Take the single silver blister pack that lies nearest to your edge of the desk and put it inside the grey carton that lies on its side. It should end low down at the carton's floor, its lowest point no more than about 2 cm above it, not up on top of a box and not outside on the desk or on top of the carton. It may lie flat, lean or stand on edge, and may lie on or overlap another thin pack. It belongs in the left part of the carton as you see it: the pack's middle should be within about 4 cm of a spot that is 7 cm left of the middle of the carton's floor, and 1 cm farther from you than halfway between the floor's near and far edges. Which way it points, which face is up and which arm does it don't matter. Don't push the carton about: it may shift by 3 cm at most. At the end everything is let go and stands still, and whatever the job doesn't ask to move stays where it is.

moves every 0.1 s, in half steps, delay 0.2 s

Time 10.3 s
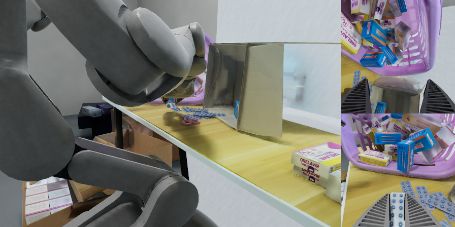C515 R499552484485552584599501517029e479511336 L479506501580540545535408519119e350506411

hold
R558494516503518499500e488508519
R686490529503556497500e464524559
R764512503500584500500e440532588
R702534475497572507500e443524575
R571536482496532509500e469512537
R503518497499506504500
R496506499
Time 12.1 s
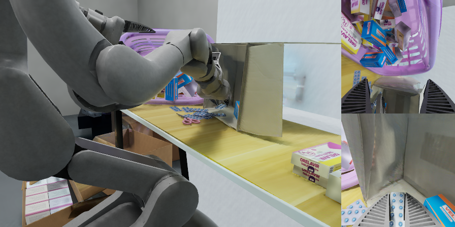C515 R547554485537552577590500457029e466517354 L479506501580540545535408519119e350506411

R503510503499508502500
R503510503499506502500
R506510502499508502500
R505510504500508500500
R505508504500508500500
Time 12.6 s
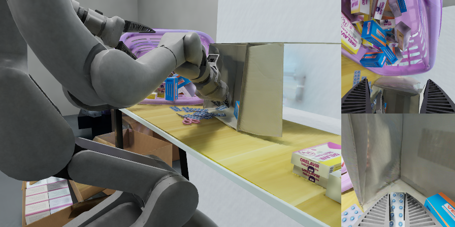C515 R549556487543552573586501449029e462517359 L479506501580540545535408519119e350506411

R504508506500508500500
R503506508500508500500
R502506507500506500500
R502506507500506500500
R503508508500506500500
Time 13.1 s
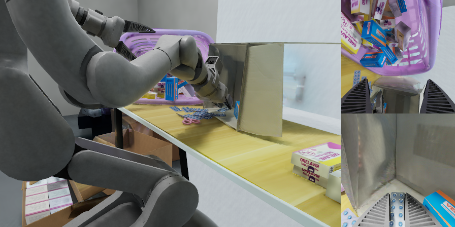C515 R551557487549552570582500443029e459517363 L479506501580540545535408519119e350506411

R501508509500506500500
R502506507500506500500
R500502506
R497502503
hold
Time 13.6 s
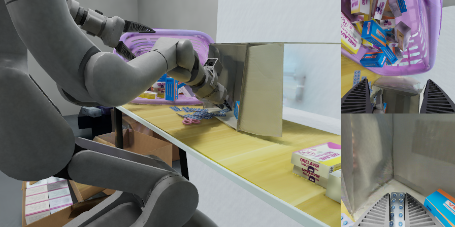C515 R552559489552553567579500438029e457516366 L479506501580540545535408519119e350506411

hold
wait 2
R499500502500500500514
R499500502500500500514
R500500500500500500510
hold
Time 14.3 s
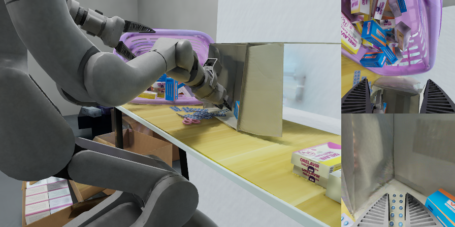C515 R552559489552552567579500438036e456516366 L479506501580540545535408519119e350506411

hold
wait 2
R489478485
R477456472
R457446445
R444442429
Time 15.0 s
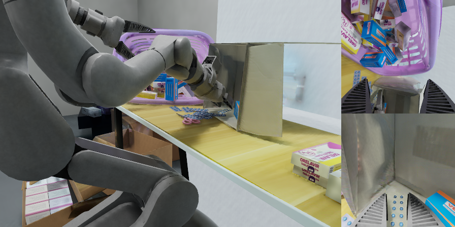C515 R551555488553552567579500438041e455517365 L479506501580540545535408519119e350506411

R446452434
R454464446
R474484468
R488500487
R495506496
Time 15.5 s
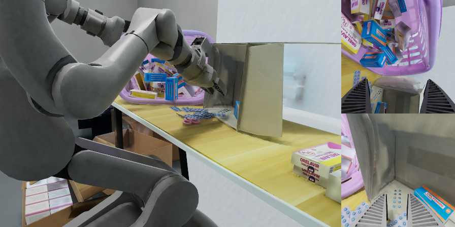C515 R541543475553552567579500438041e449519357 L479506501580540545535408519119e350506411

R497504497
R497504497
hold
hold
hold
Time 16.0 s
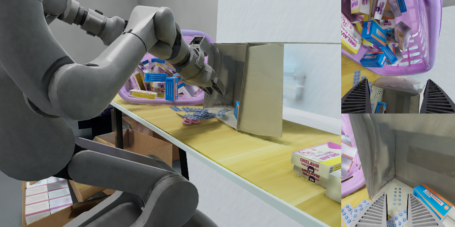C515 R540542473553552567579500438041e448519356 L479506501580540545535408519119e350506411

hold
hold
hold
hold
hold
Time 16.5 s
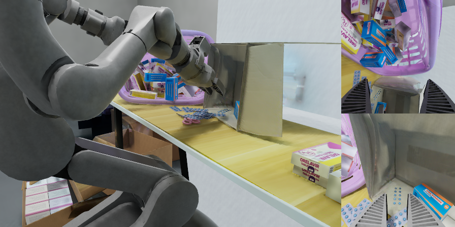C515 R539542473552552567579500438041e448520356 L479506501580540545535408519119e350506411

hold
hold
hold
hold
hold
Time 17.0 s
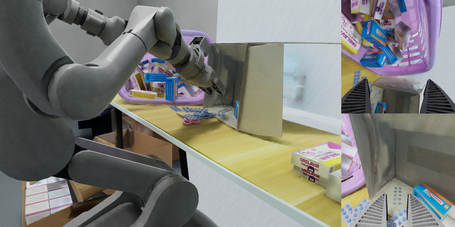C515 R539543473552552567579500438041e448520356 L479506501580540545535408519119e350506411

done
